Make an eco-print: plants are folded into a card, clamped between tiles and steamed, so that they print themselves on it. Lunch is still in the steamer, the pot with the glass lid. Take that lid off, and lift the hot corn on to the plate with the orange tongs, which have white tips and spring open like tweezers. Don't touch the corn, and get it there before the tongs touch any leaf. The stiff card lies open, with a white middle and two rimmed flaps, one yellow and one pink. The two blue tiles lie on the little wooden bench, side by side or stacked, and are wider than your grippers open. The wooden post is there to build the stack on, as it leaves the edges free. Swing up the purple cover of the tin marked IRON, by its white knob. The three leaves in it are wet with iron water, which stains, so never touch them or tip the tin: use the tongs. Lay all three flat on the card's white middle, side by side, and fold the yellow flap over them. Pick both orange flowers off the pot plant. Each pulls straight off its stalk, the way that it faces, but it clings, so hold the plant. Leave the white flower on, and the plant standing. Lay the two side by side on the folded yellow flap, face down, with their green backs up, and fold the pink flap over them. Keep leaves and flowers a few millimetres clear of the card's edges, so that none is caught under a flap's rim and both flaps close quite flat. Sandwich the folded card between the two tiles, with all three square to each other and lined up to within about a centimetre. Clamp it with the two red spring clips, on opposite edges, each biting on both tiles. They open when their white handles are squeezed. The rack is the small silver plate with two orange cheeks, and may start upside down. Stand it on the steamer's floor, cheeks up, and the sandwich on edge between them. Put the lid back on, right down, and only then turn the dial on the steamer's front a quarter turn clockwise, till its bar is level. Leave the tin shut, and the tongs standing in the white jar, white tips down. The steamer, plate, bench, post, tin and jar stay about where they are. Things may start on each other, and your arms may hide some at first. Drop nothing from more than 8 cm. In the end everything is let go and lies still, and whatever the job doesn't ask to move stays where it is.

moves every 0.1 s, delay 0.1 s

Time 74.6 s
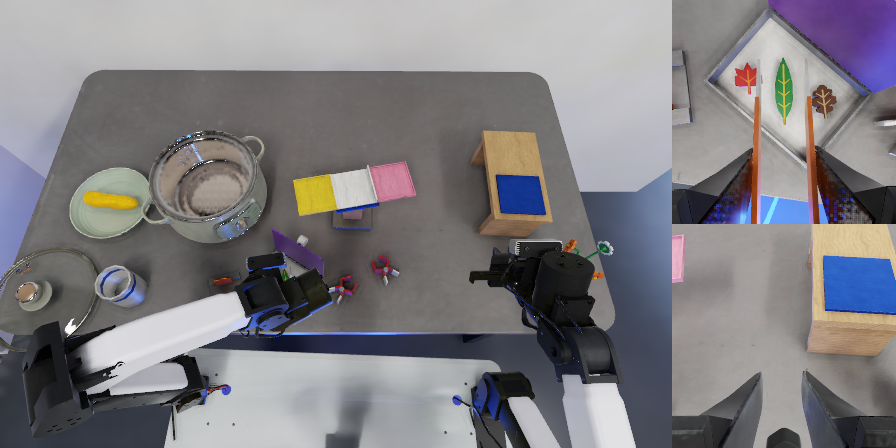C566 R576664311499564576600500501024 L473690295493593536599501516035

L499498501
L499498501
L499498501
L499498501
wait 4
L501509496495499499500
L503518492490499498500
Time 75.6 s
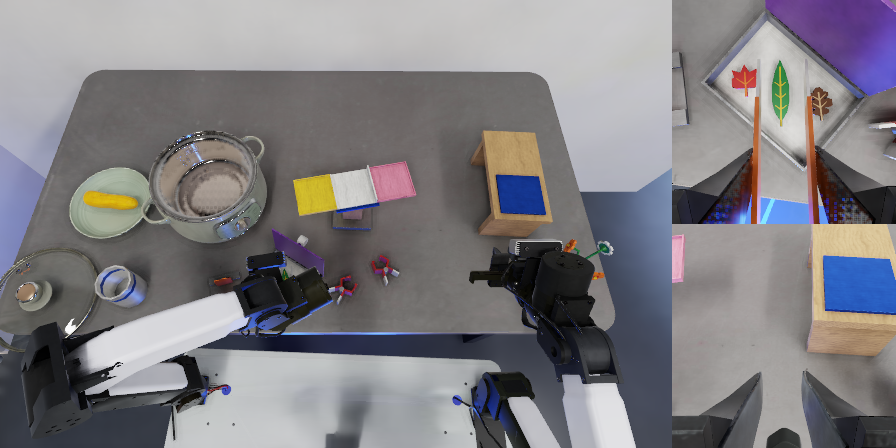C566 R576664311499564576600500501024 L473690296494593535599500517035

L503520491490500498500
L504516494494500498500
L503512497497500498500
L502511498
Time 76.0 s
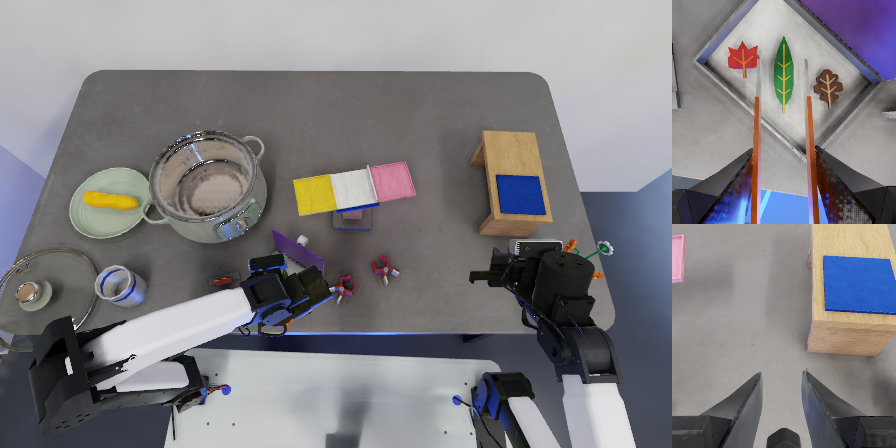C566 R576664311499564576600500501024 L473696294494596527598501518035

L502510499
L502510499
L502507498499501499465
L502504498499501500465
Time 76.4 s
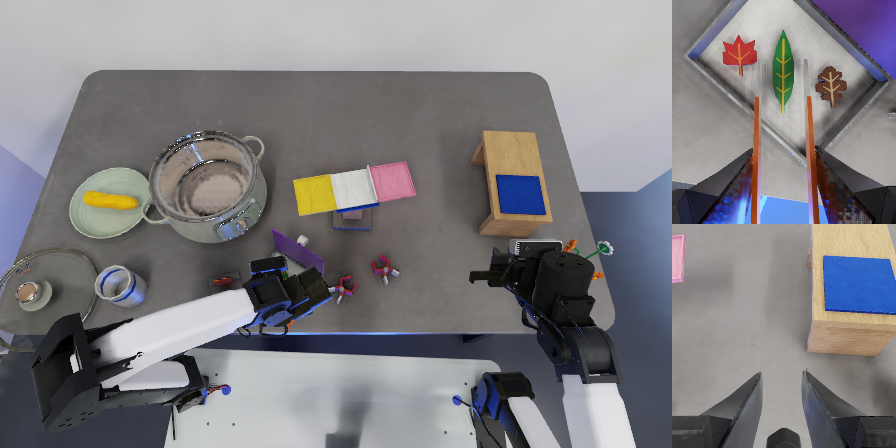C566 R576664311499564576600500501024 L473699294495596527598500519028

L502502498499501500479
L502501498499501499480
L501501498499501499480
L501501498
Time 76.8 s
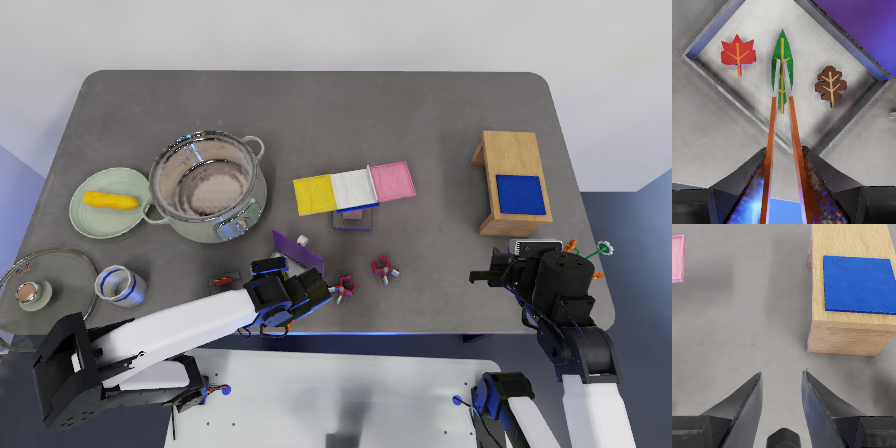C566 R576664311499564576600500501024 L473700293495596527598500518021

L501502499
L501501499
L501501499
L501501498
L501501498
L500501499499500500514
L500501499499500500514
L500500500500500500511
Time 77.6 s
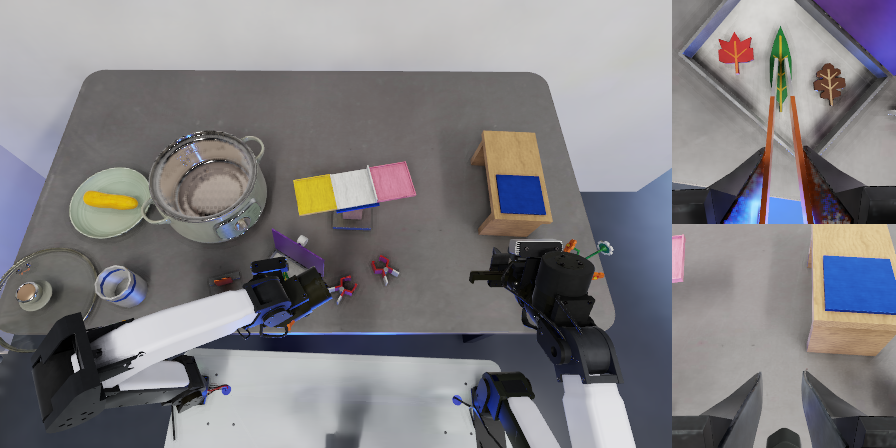C566 R576664311499564576600500501024 L474700293496597526598500518028

L499499503
L499499503
L499499502
L499499501
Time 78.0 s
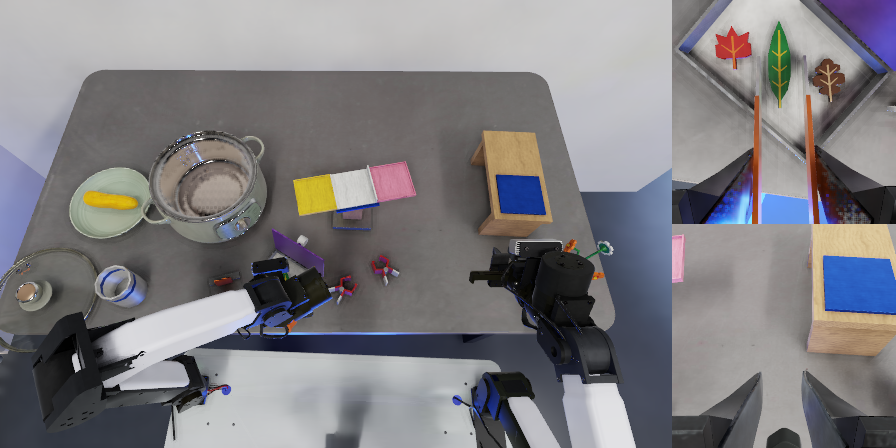C566 R576664311499564576600500501024 L474700293496597526598500518034

hold
hold
hold
hold
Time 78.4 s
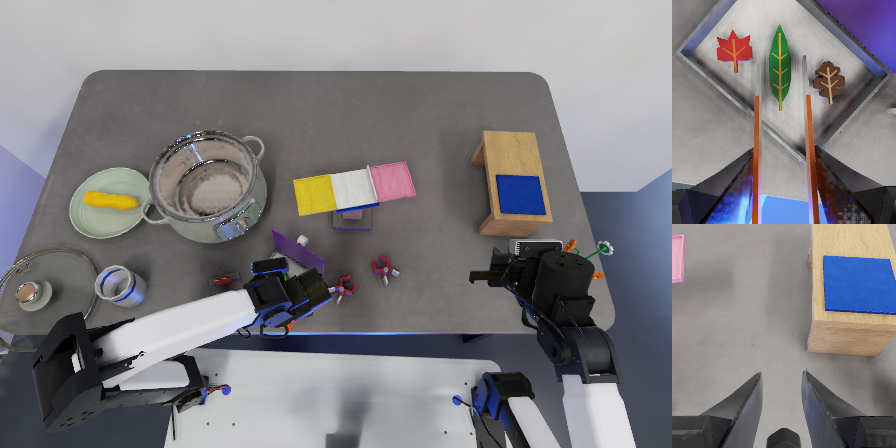C566 R576664311499564576600500501024 L474700293496596526598500517034

L500492500
L500485500
L499473500
L498466500
L496466506
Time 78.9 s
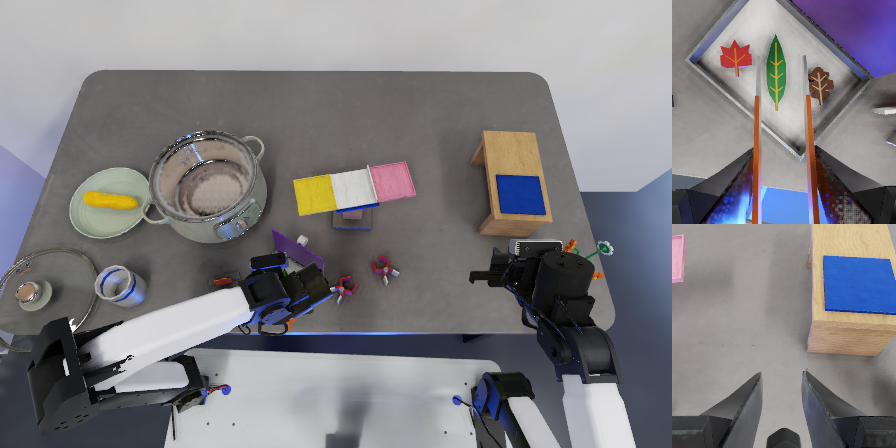C566 R576664311499564576600500501024 L474692294497596527598498517034

L494469511
L494493508
L497516501
L499517498
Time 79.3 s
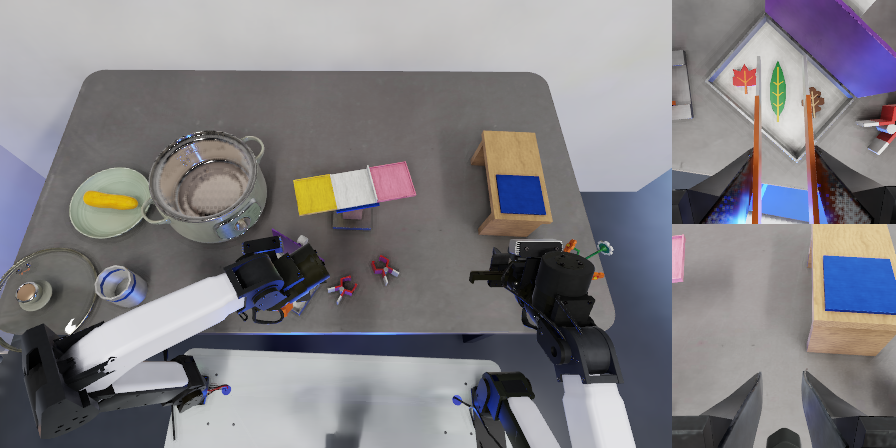C566 R576664311499564576600500501024 L472687296494596526598501518034

L503506501
L503500501
hold
hold
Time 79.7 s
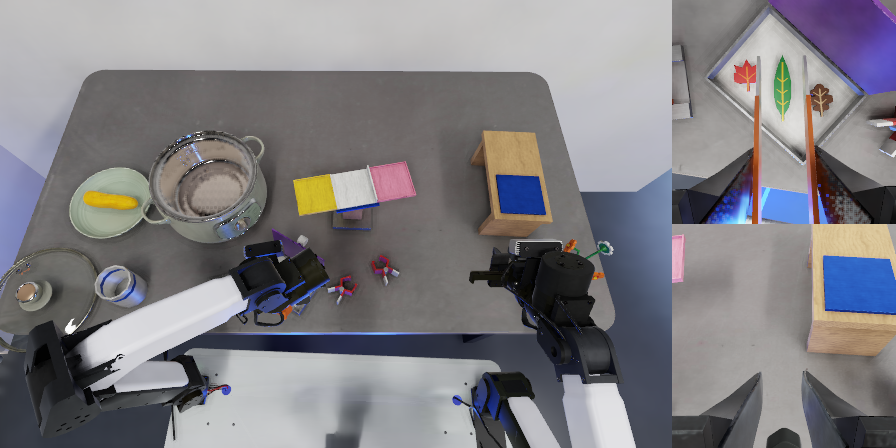C566 R576664311499564576600500501024 L473688297495596527598500518034

L503509496498500500500
L504518492497500499500
L504521491497500499500
L505519493
L504514496
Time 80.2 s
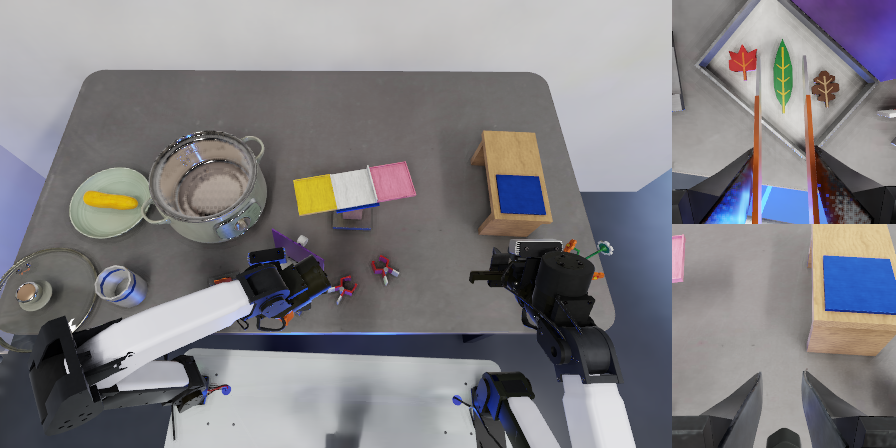C566 R576664311499564576600500501024 L473694294495597524599501517034

L503511498
L502509499
L502509499
L502509499
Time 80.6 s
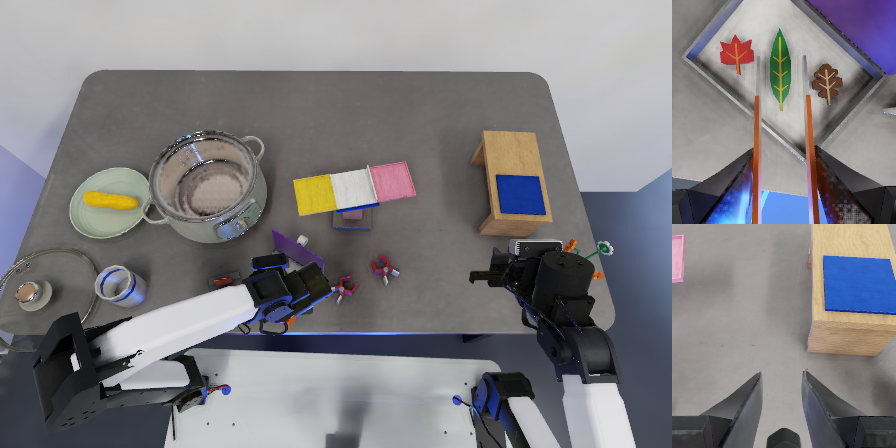C566 R576664311499564576600500501024 L474698293495597524599501517034

L501509499
L501506499499500499465
L501502500499500499465
L501501500499500499473
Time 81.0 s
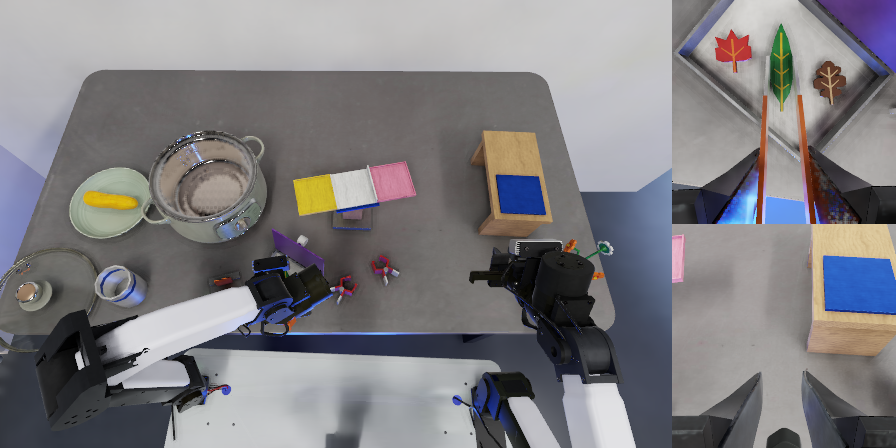C566 R576664311499564576600500501024 L474701293495597524599500517027

L501501499499500499474
L501501498499500500474
L501501498
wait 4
L501494499
L500488499
L499484501
